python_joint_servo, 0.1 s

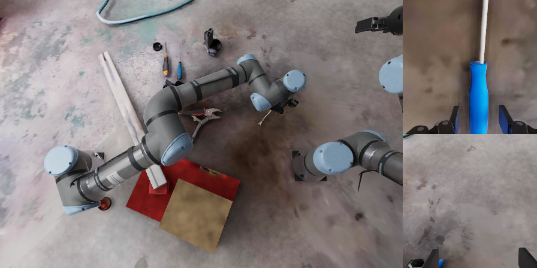R joints -71 -53 -110 -79 82 17, 372 -554 431, 48 2 -88, 0 -100 -2, 88. L joints -154 -159 -29 -68 96 157, 315 -397 21, 19 -16 -97, 66 75 0, 49. Camera -143 -21 1060, 27 0 -96, -1 -100 -1
right.servo_j([-1.244, -0.932, -1.917, -1.378, 1.431, 0.290])
right.gripper.move(0.088)
left.servo_j([-2.695, -2.779, -0.506, -1.190, 1.672, 2.746])
left.gripper.move(0.049)

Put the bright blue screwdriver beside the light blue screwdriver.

left.servo_j([-2.695, -2.786, -0.500, -1.187, 1.673, 2.747])
left.gripper.move(0.050)
